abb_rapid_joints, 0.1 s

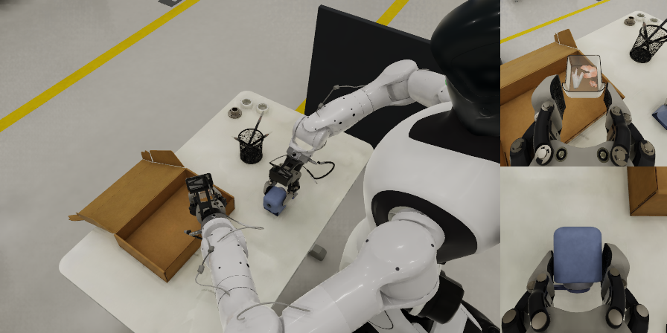R joints -33 -50 1 -91 -40 -27 20, 390 -13 54, 5 73 -68, 100 -7 0, 62. L joints 23 -29 10 -99 16 5 10, 536 160 177, 74 -60 -30, -63 -77 -1, 56. Camera 47 666 1126, 35 -54 -77, -84 -54 0
T_ROB_R: MoveAbsJ [-33.4,-49.7,0.9,-90.8,-40.1,-27.2,19.6], vmax, fine, tool0;
T_ROB_R: g_MoveTo 61.7;
T_ROB_L: MoveAbsJ [22.9,-29.4,10.1,-99.0,16.3,5.2,9.9], vmax, fine, tool0;
T_ROB_L: g_MoveTo 55.6;

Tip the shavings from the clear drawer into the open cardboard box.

T_ROB_R: g_MoveTo 20.7;
T_ROB_L: MoveAbsJ [23.1,-29.8,9.5,-99.2,15.1,7.8,9.9], vmax, fine, tool0;
T_ROB_L: g_MoveTo 14.6;
